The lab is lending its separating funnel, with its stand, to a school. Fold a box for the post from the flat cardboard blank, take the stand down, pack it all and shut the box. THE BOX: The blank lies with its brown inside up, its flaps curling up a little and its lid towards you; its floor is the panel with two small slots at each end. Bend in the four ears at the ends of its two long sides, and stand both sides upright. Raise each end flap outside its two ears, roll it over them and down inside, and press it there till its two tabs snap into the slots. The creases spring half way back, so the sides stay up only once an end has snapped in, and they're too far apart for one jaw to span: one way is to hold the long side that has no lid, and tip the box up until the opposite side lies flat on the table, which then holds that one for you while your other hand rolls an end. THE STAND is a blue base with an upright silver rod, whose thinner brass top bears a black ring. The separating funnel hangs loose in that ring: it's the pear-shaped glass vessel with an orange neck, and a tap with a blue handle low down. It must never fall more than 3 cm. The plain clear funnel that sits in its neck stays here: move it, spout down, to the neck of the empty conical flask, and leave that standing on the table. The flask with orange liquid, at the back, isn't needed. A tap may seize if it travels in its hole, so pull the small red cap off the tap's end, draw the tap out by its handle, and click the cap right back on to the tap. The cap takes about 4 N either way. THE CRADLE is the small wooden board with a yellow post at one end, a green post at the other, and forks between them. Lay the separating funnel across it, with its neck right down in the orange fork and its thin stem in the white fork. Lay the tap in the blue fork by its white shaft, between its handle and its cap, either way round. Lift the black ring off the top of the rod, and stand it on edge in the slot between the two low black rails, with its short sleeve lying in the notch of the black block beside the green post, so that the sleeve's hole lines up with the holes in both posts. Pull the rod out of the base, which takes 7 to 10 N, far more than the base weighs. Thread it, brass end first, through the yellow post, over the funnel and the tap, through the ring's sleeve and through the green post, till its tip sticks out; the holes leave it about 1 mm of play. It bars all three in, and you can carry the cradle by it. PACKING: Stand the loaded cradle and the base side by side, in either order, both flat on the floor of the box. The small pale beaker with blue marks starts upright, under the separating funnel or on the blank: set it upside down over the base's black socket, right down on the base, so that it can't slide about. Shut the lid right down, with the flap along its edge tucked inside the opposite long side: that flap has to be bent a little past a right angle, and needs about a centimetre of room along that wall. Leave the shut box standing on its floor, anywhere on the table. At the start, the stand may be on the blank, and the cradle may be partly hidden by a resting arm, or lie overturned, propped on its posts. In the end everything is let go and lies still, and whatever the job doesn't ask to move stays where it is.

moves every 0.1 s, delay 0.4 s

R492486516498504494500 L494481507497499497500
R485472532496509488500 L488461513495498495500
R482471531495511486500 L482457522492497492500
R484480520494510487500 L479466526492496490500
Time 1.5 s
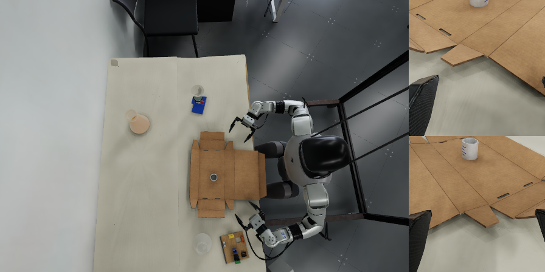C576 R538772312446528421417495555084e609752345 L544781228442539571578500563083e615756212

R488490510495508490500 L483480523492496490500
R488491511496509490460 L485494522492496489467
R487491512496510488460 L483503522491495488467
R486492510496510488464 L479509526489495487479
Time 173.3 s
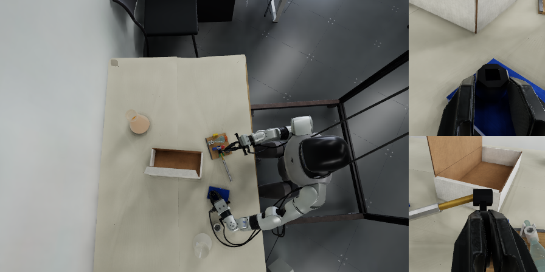C576 R524766296407512465465499594006e611764319 L509785246453537580586499551024e571749221

R502506500
R501507500499502499495
R501509500498503499495
R501509500498503499495
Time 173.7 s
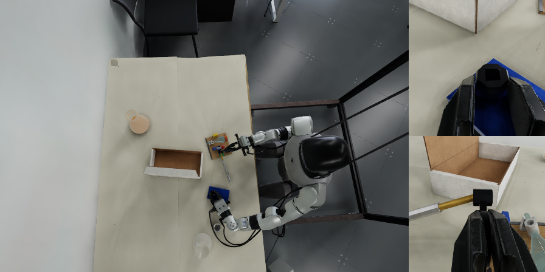C576 R524769296406512468468499595006e612764319 L509785246453537580586499551024e571749221

R502505499
R502503500
R502501500
hold
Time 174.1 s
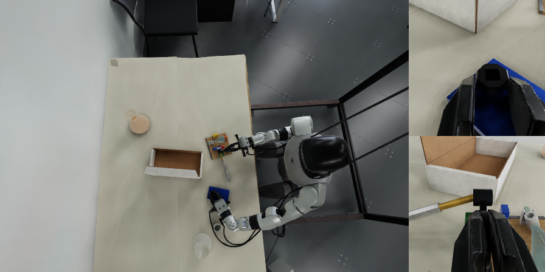C576 R524772296405513470470499595006e612764319 L509785246453537580586499551024e571749221

hold
hold
hold
hold
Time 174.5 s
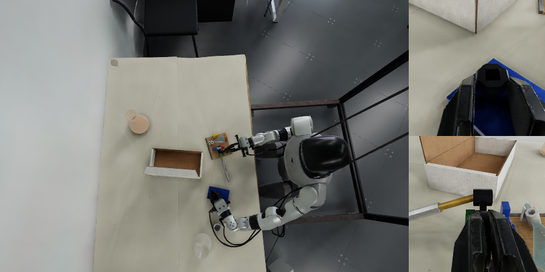C576 R524773296405512471470499596006e612764319 L509785246453537580586499551024e571749221

hold
hold
L500499498500491500490
L500497495500483500490
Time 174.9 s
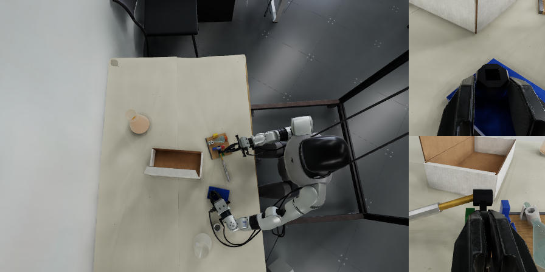C576 R524773297405513471471500596006e613764319 L509785246453537580586499551024e571749221

L501496496501478500490
L500497498501478499490
L499497495501477500490
L499497493501476500490
L499497490501475500490
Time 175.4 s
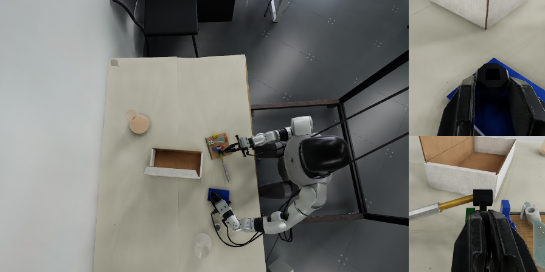C576 R524773296405513471471500596006e613764319 L509785244443538573579500561024e578750215

L499497489501475500490
L500498488501475500490
L500498487500474501490
L500498491500483501490
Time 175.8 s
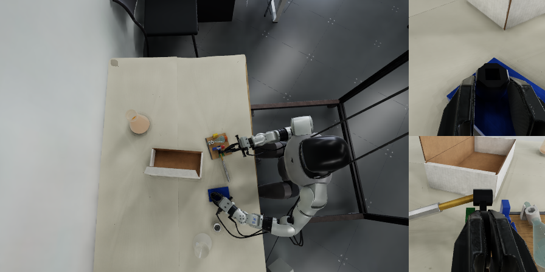C576 R524773296405513471471500596006e613764319 L509785243426538556560500580024e587753211

L500498494500491500490
L499498495501497500514
L499498495501498501511
L499497496501498501508
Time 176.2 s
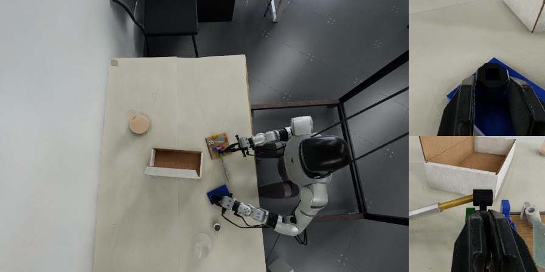C576 R524773296405513471471500596006e613764319 L509785241414538533536500593024e592755212

L498495497
L499495499
L499496500
L505483500
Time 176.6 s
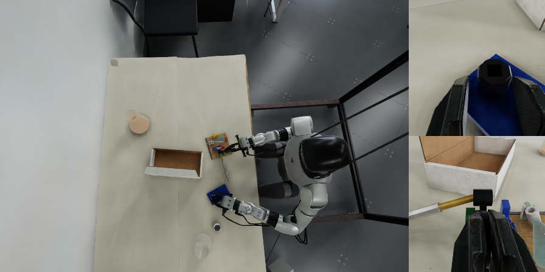C576 R524773296405513471471500596006e613764319 L510786240413539530532500595034e592756212

L511469498500502500500
L515471503497507498500
L513480509496511496500
L513493514494515493500
